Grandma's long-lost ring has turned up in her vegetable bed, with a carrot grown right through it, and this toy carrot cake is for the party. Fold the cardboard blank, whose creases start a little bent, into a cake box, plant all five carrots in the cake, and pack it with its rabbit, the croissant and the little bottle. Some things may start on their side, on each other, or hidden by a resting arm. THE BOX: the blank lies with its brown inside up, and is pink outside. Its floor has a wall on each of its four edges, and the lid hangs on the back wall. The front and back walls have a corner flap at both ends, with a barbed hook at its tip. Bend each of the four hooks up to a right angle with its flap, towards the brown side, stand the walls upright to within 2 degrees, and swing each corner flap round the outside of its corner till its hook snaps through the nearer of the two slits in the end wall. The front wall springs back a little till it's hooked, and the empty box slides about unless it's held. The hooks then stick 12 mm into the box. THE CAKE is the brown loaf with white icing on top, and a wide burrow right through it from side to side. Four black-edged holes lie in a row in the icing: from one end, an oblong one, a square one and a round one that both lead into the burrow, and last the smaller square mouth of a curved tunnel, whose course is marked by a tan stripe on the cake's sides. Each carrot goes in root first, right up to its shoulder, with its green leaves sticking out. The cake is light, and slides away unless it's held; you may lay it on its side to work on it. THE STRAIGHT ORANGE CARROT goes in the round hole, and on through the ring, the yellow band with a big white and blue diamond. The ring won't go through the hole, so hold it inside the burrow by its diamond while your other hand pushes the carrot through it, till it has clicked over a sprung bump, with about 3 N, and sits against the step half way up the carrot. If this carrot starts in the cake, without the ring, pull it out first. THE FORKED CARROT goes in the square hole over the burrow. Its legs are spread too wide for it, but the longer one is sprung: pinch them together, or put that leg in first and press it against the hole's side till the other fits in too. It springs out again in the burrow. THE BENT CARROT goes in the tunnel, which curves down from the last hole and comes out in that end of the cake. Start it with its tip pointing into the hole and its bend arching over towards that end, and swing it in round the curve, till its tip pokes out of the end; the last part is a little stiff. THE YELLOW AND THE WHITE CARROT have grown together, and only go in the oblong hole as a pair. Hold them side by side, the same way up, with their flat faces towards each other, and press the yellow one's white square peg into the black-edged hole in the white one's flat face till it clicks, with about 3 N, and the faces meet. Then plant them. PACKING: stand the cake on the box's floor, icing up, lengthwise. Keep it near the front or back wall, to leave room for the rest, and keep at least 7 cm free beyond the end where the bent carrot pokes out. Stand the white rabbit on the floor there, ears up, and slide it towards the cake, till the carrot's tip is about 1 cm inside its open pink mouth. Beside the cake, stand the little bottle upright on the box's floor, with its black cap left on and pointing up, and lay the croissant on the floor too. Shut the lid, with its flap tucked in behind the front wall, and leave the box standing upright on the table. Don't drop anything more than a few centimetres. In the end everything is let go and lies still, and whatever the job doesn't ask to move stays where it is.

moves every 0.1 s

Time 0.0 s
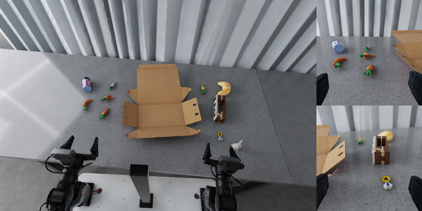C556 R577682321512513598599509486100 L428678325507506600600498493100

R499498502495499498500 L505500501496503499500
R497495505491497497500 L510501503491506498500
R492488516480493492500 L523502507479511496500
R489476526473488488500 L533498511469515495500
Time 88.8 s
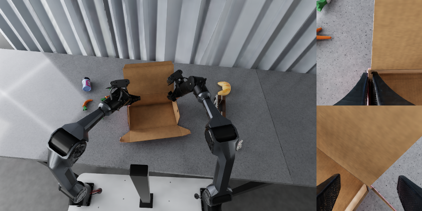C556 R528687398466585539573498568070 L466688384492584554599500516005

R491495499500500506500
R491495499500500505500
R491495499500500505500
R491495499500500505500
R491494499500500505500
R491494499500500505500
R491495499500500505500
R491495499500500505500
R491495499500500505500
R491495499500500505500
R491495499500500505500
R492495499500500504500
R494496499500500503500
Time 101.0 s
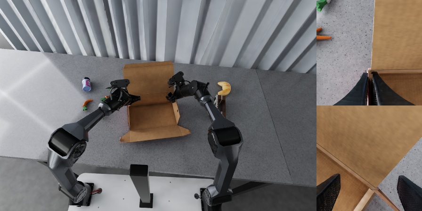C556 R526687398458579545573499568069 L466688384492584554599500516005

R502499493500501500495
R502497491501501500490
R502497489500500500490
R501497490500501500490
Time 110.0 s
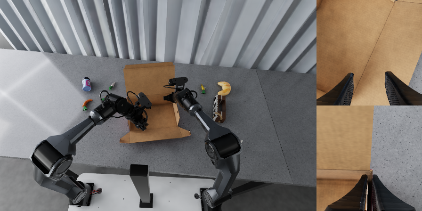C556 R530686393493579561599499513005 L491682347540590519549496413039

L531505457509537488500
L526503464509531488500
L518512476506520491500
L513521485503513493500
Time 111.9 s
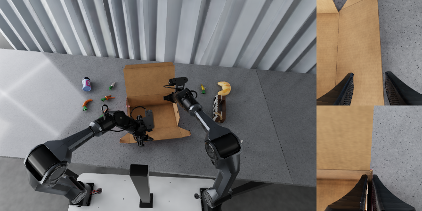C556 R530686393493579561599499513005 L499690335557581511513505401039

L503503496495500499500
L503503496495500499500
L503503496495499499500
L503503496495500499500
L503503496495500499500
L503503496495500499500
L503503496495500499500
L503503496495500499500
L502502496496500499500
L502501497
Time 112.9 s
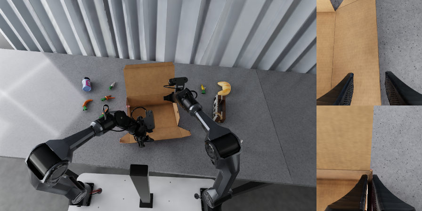C556 R530686393493579561599499513005 L499691334558581509513502401039

L501500498
hold
hold
L501504499
L502508499
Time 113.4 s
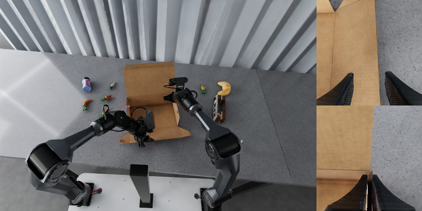C556 R530686393493579561599499513005 L499691334558581508513501401039

L502516499499499500500
L502523500
L502521500
L502515500
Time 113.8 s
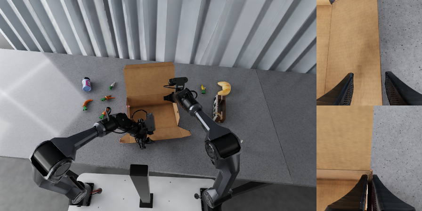C556 R530686393493579561599499513005 L500697334558581508514500401039

L501507499
L501503499
L500502498
L500502498
L500502498
L500502498
L500502498
L500502498
L500502498
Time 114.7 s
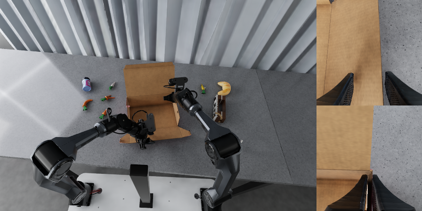C556 R530686393493579561599499513005 L500697335558581509514501401039

L500502499
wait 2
L499500502
L498500504
L497495508
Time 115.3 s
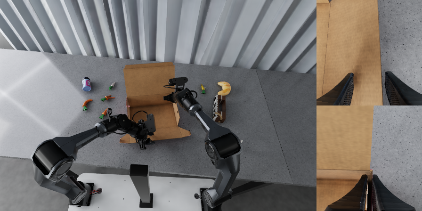C556 R530686393493579561599499513005 L500698335558581508514500401039

L497490511
L497484513
L497481514
L496480516
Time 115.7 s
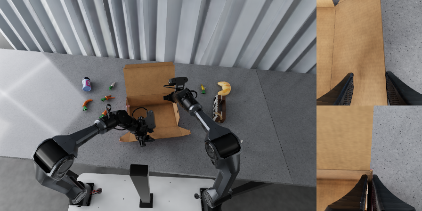C556 R530686393492578562599499513005 L500695337558581507513499401039

L496480519
L495481521
L494482523
L494485526502498500500
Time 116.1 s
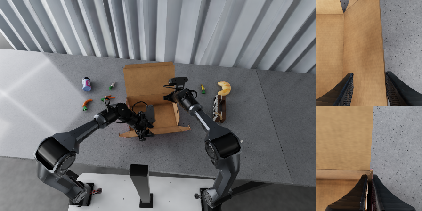C556 R530686393492578562599499513005 L500690342558581506512498401040

L493488528502497500500
L493491530502497500500
L492494530502497500500
L492496526503497500495
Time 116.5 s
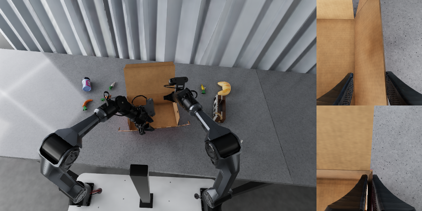C556 R530686393493578562599500512005 L499686348559581505512498401039

L493499521503498501495
L494502516503498501490
L494504512502498501490
L494506511503498501490
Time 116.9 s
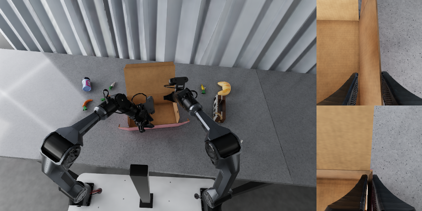C556 R530686393493578562599500512005 L499687349559581506512498401027

L494505510503497501490
L495501507502498501490
L496499505502498500490
L496498505502498500491
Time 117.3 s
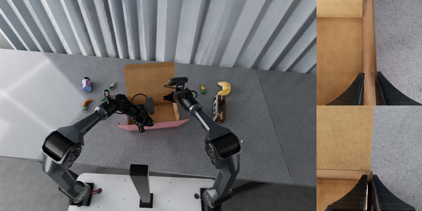C556 R530686393493578562599500512005 L499688350558581507513499401012

L496497505502498500493
L497497505501499500495
L497497505501499500495
L497496504
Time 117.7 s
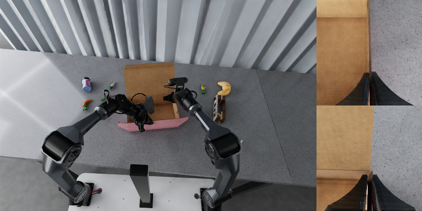C556 R530686392493579561599499513005 L498688351558581508514500401002

R500499502 L497497501
R500499502 L498497501
R500498502 L498497501
R500498502 L498497501500499500505
R500499502 L498497501
R501498502 L498497501
R500498502 L498497501
R500498502 L498497501
R500499502 L498497501
R500498502 L498497501
R501499502 L498497501
R501499502 L498498501
R501498502 L499498501
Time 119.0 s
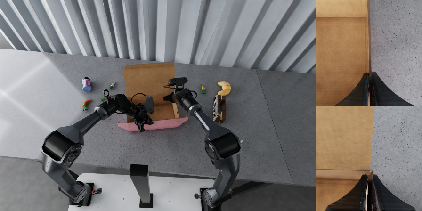C556 R530686392493579561599500512005 L498688351558581508514500401002

R500498502 L499498501
R500499502 L499498501
R501499502 L499498501
R501498502 L499498501
R501499502 L499498501
R501499502
R501499502
R501498502
R501498502
R501499502
R501499502
R500498502501500500518
R500499502501500500518
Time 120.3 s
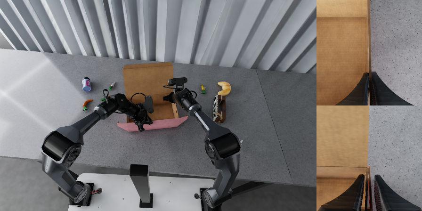C556 R529686392492579561599500513017 L497688352558581508516499401002

R501499502501500500510
R501499502 L503500498502503500500
R501499502 L503500498502503500500
R500499501 L503500498502503500500
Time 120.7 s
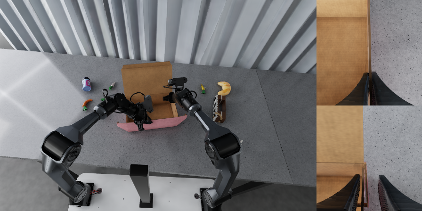C556 R529686392492579561599499513022 L497688352558581509517499401002

R500496501 L503500498502503500500
R501493501 L503500498502503500500
R501478498500502501540 L502500498
R501463494500503501540
R501462476498510501540
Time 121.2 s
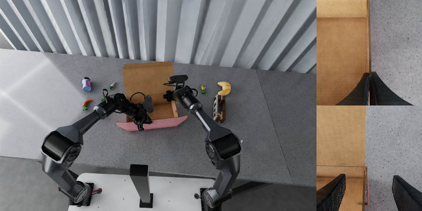C556 R530680391494579561599499512064 L497688352558581509515500401002

R500468458496516500531
R504483445498524500518
R511493441501528499505
R518507446506529499500
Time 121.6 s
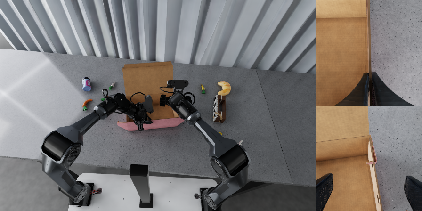C556 R528673373506579561600500491088 L497688352558581509514501401002

R523516452510529499500
R521516469510522498500
R519512483508516497500
R516506494505510496500
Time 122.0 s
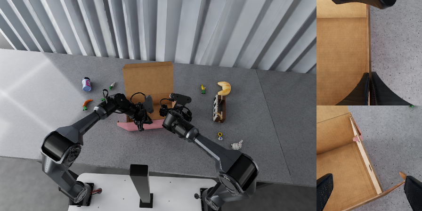C556 R530676362516573566596504472088 L497688352558581509514501401002

R514504499502507495500
R513504501501505494500
R513504501500504493500
R513504501500504493500
R513504501500504493500
R513504501500504493500
R513504501500504493500
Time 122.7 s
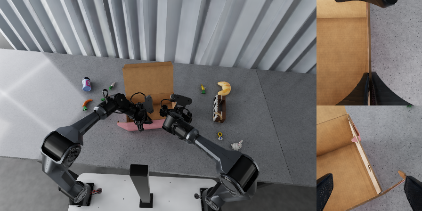C556 R530676362517572567595505470088 L497688352558581509514501401002

R514505501500504493500
R511505501499503494500
R507505501499502496500
R506504501499502497500
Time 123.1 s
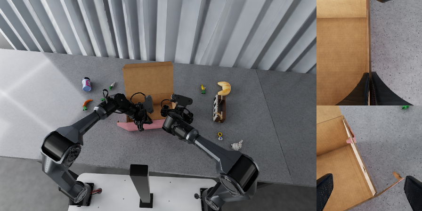C556 R532676362520572567595503469088 L497688352558581509514501401002

R505504501499502497500
R505505501499502497500
R505505501499502497500
R505504501499502497500
R505504501499502497500
R505505501499502497500
R505504501499502497500
R505504501499502497500
R505504501499502497500
R504504501499501497500
R504504501499501497500
R504504501
R504504501
R504504501
R504504501
R504504501
R503504501
R502503501
R502502501
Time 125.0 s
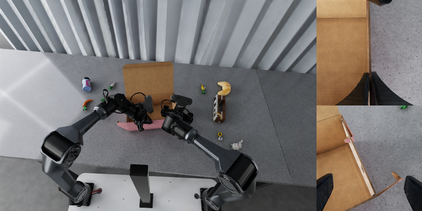C556 R532677362521572566595501469088 L497688352558581509514501401002

R502501501
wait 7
R500504499
R500508499500501500500
R499516500500502501500
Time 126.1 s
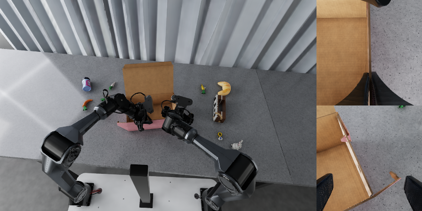C556 R534679362524572566594499467088 L497688352558581509514501401002

R497522500
R496518500
R495513500501500501500
R495505500
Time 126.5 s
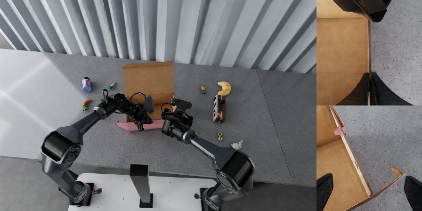C556 R534684362525572565594500465088 L497688352558581509514501401002

R495502500
R495500499
R495500499
R495500499
R495500499
R495500499
R496500499
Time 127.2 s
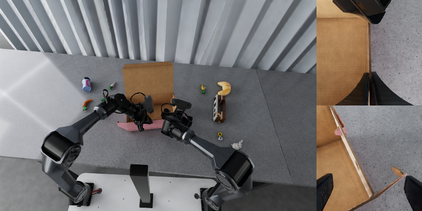C556 R534684362525571566594500465088 L497688352558581509515500401002

R497500499
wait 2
R499500501
R499500502
R499499505500500501495
R499499507500500501495
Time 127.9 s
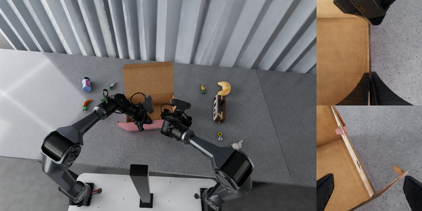C556 R533685362525571565594500465085 L497688352558581509515500401002

R499498509500500501490
R500497511500500501490
R500497510500499501490
R500497509500499501490
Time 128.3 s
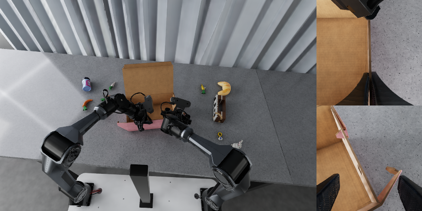C556 R533685364525572565594499465070 L497688352558581509515500401002

R501497507500499501490
R502497506501500502490
R501496505501499502490
R501497505501497502490
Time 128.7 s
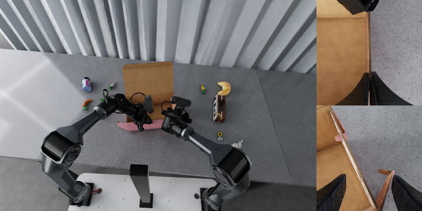C556 R534685366524572565594500465054 L497688352558581509515500401002

R501497504501494501490
R500497503500491501490
R500495502501489501490
R499494501501488501490
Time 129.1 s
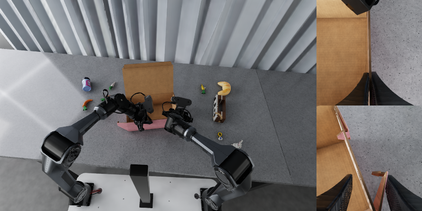C556 R534686366519572567596498474039 L497688352558581509515500401002

R498493500501486502490
R497493499501483502490
R496494498501480502490
R494495497501478502490
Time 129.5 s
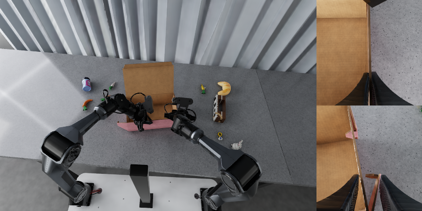C556 R534686366507572569600498492024 L497688352558581509514501401002

R494495496501480502490
R494496496501482503490
R495496497501488503491 L499500502
R495497498501493504493 L499500503
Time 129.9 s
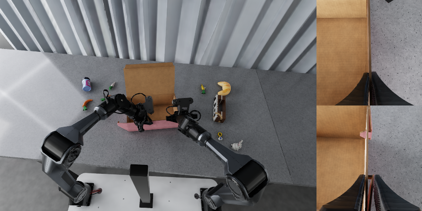C556 R533685366495572569599497510009 L498688351558581508513501401002

R496497498500497504495 L499500502
R497497499500499504495 L499500502
R499497499500500503500 L499500503
R499497499500500503500 L499500503
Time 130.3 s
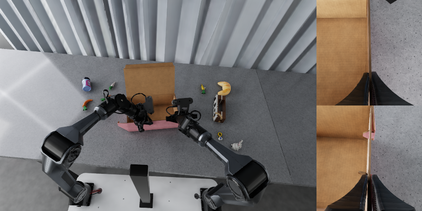C556 R533685366493572569599498512005 L498688351558581508513500401002

R499497499500500503500 L499500503
R499497499500500503505 L499500503
R499497499500500503500 L499500503
R499497499500500503500 L499500503
R499497499500500503500 L499500502
R499498500 L499500502
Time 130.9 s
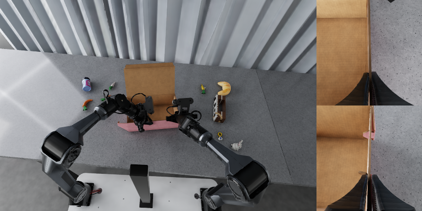C556 R533685365493572569599499511005 L498688351558581508513500401002

R498498500 L499500503
R498498500 L499500503
R498498500 L499500503
R498498500 L498500503
R498498500 L499500503
R498498500 L499500503
R499498500 L499500503
R499498500 L499500503
R498498501 L498500503
R498498501 L498500503
R498498501 L499500503
R498498501 L499500503
R498498501 L499500503
R498498501 L498500503
R498498501 L498500503
R498498501 L499500503
R499498501 L499500503
L499500503
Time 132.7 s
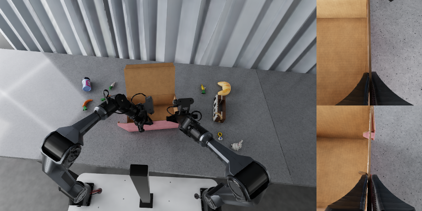C556 R533685365492572569599500511005 L498688351558581507512500401002

R499499501 L499500503
R499499500 L499500502500498500522
R499499500 L499500502500498500522
L499500501501500500513
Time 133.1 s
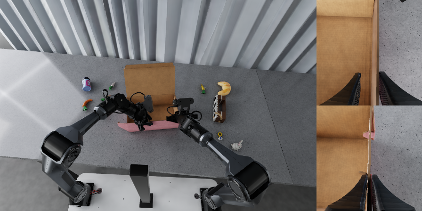C556 R533685365492572569599500512005 L498688353558581510518499402023

L501501497501503501500
L501501495501504501500
L502501495501505501500
L502501495501505501500
L502498495501505501500
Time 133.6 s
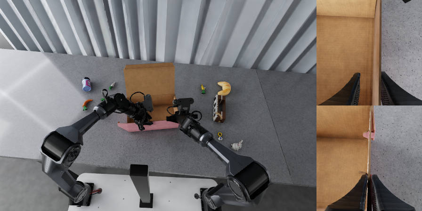C556 R533685365492572569599500512005 L497687353558581510518499402024

L502496494501505501500
L501482494501505501500
L501470493501505501500
R499499499 L501474493501505501500
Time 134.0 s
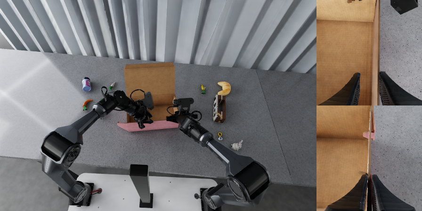C556 R533685365492572569599500512005 L498682353558581510518499402024

R499500498500502500500 L500482493502504501500
R498500493500507500500 L500492492501504501500
R497500488500512500500 L500497492501505501500
R498500484500516500500 L501497492501505501500
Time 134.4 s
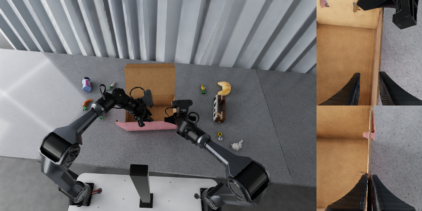C556 R531685362496572570600501505005 L498680353558581510519499402024

R500500483500518500500 L501497493502505501500
R502499486500517499500 L501497493502505501500
R504499489500515498500 L501498493502505501500
R505499496500511497500 L501498492502505501500
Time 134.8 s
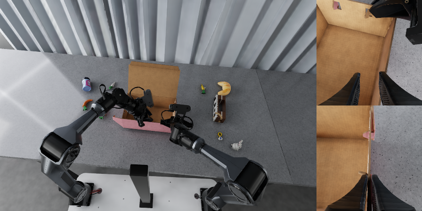C556 R529685357504572570599504491005 L498680354558581510519499402024

R507500500500507496500 L501497493502505501500
R508501503500504495500 L501498493502505501500
R508501503500503495500 L501498492502505501500
R508501503500503495500 L502498492501505501500
R508501503500503495500 L501498493501505501500
R508501503500503495500 L501498493502505501500
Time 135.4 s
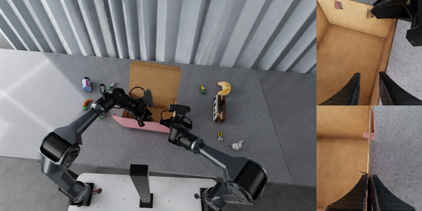C556 R529685356505572569599504488005 L498679354558581510519499402024

R508501503500503495500 L501498492502505501500
R506500502500502496500 L501498492502505501500
R504499502 L501498492502505501500
R502499501 L501498493502505501500
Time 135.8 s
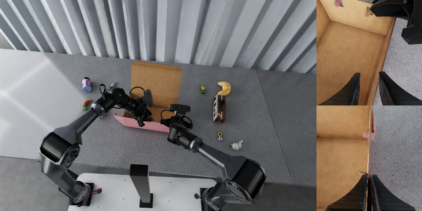C556 R530685357509572569599502486005 L498679354558581510519499402024

R502500501 L501499493501505501500
R502500501 L501499493501505501500
R502500501 L501500493501505501500
R502500501 L502499494501504501500
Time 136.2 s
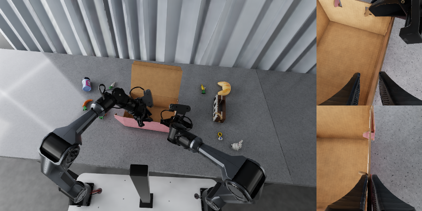C556 R530685357509572569599501486005 L497679353558581510518499402024

R502500501 L502499494501504501500
R502500501 L501499494501504501500
R502500500 L501499495501504501500
L501499495501504501500
L502499494501504501500
L502499495501504500500
L502499495501504500500
L501499495501504500500
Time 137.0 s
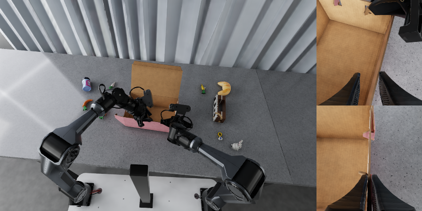C556 R530685357509572569599501486005 L497679353558581510518500402024

L502499494501504500500
L502499494501504500500
L502490494500503501540
L501480493500502501540
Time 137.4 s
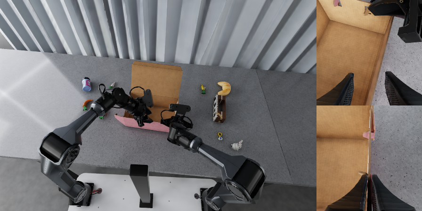C556 R530685357509572569599501486005 L497678353558581510518500402049

L493482491496492506540
L484489489492482511529
L476497489491471514516
L471501490493465515505
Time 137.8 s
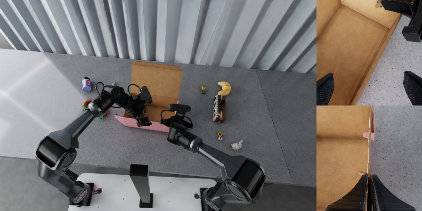C556 R530685357509572569599501486005 L492673352545588516542496409087

L467501495497461513500
L465502498499459512500
L464501503502458510500
L465499508506458509500
